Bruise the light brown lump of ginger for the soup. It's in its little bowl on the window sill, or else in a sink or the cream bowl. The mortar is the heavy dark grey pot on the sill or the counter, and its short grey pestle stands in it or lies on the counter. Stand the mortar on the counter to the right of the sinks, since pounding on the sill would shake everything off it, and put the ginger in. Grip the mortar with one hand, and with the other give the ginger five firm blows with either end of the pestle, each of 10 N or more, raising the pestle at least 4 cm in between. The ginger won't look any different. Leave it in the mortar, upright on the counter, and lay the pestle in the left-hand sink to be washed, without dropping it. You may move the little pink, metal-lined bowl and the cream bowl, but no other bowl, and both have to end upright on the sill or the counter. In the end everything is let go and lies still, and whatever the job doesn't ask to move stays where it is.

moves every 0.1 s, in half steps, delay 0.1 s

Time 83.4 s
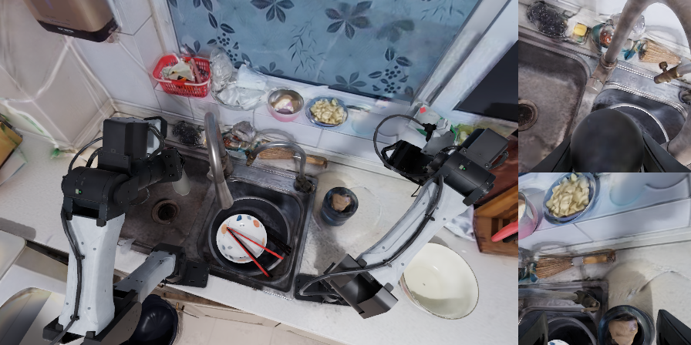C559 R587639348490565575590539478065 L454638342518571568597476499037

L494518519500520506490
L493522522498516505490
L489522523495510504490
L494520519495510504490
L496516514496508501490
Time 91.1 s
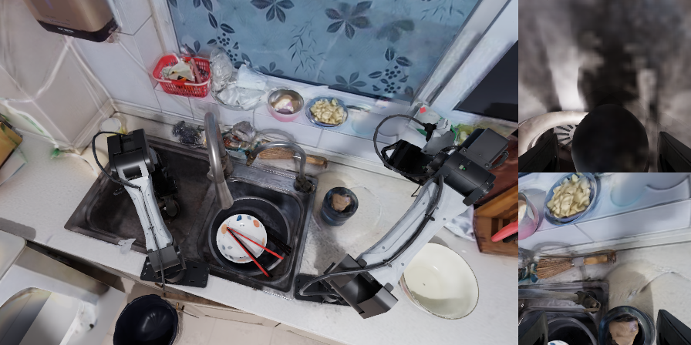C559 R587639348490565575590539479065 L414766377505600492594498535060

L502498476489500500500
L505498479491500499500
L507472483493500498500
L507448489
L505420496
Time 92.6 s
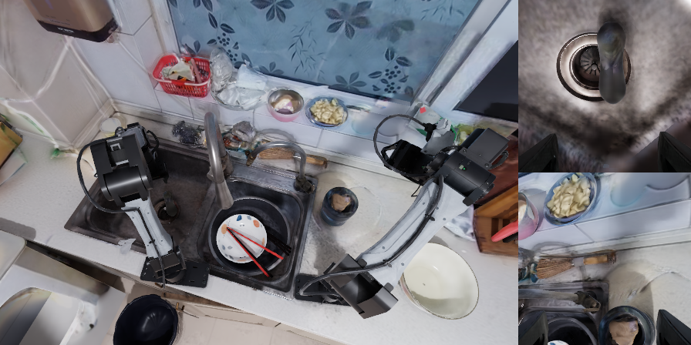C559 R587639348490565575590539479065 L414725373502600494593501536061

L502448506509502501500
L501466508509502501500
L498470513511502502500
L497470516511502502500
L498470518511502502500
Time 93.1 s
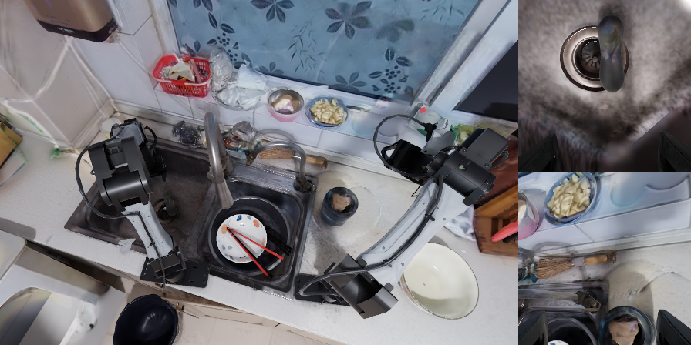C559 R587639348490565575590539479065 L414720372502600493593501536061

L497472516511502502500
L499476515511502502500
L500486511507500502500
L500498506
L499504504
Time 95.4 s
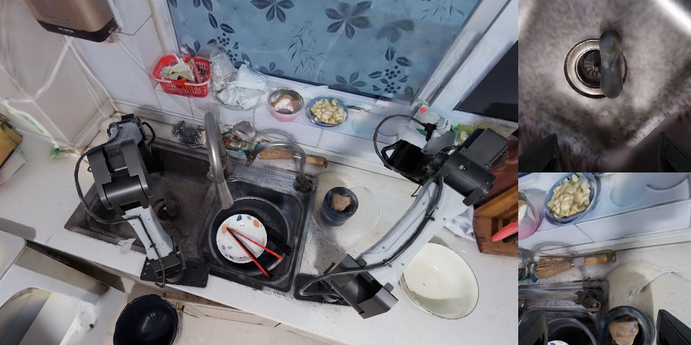C559 R587639348490565575590539479065 L413716374500600499593501536061

L499504498
done
